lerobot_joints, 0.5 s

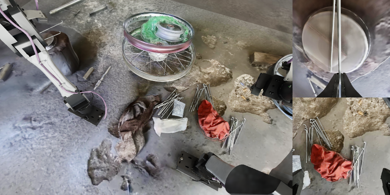R joints -13 76 90 -77 -6 -12, 284 -358 311, 46 0 -89, 0 -100 1, 90. L joints 63 115 124 -90 -1 88, 180 673 245, 6 15 -99, -41 -90 -16, 2. Camera -87 -87 714, 39 19 -90, 45 -89 0
{"right_j1.pos": -13.1, "right_j2.pos": 75.8, "right_j3.pos": 90.2, "right_j4.pos": -77.4, "right_j5.pos": -5.7, "right_j6.pos": -11.9, "right_grip.pos": 100, "left_j1.pos": 63.3, "left_j2.pos": 115.3, "left_j3.pos": 124.3, "left_j4.pos": -89.7, "left_j5.pos": -1.0, "left_j6.pos": 88.0, "left_grip.pos": 2}

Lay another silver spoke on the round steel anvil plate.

{"right_j1.pos": -13.1, "right_j2.pos": 75.8, "right_j3.pos": 90.2, "right_j4.pos": -77.4, "right_j5.pos": -5.7, "right_j6.pos": -11.9, "right_grip.pos": 100, "left_j1.pos": 69.5, "left_j2.pos": 125.4, "left_j3.pos": 131.7, "left_j4.pos": -85.8, "left_j5.pos": 3.2, "left_j6.pos": 97.1, "left_grip.pos": 0}
